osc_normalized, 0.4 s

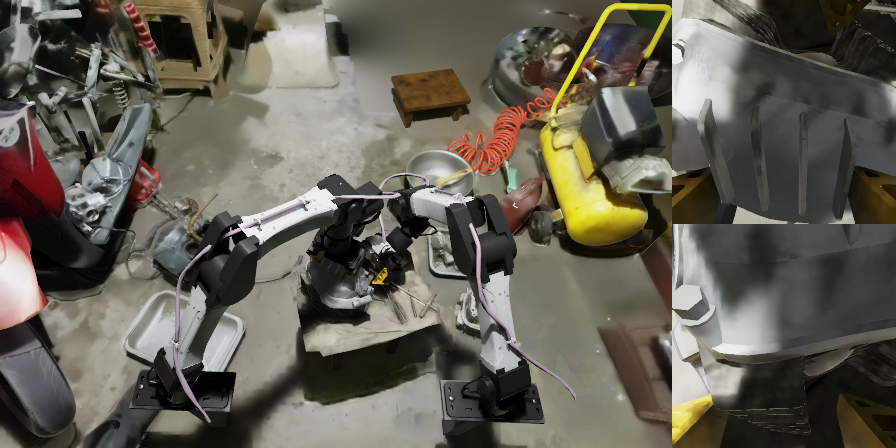R 297 -71 58, -47 63 -62, 80 60 0, 58. L 273 15 136, -3 3 -100, -42 -91 -2, 65. Camera -194 12 985, 56 0 -83, 3 -100 2

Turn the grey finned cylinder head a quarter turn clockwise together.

[0.000, 0.000, 0.000, 0.000, 0.000, 0.000, -0.23, -0.006, 0.008, -0.010, 0.011, 0.011, 0.009, 0.48]
